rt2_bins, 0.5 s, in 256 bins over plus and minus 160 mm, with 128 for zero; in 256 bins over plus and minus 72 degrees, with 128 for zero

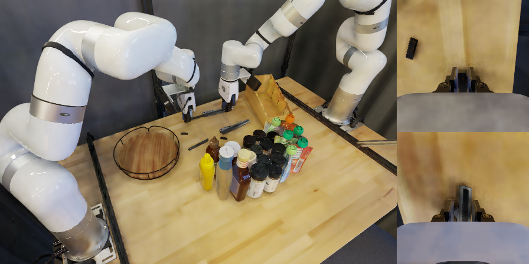R 292 -140 17, 0 0 -100, -99 12 0, 25. L 312 59 20, 0 0 -100, 99 -10 0, 13. Camera -389 396 690, 62 -35 -70, -49 -87 0

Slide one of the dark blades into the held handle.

0 128 128 128 128 128 128 255 126 107 128 128 128 128 226
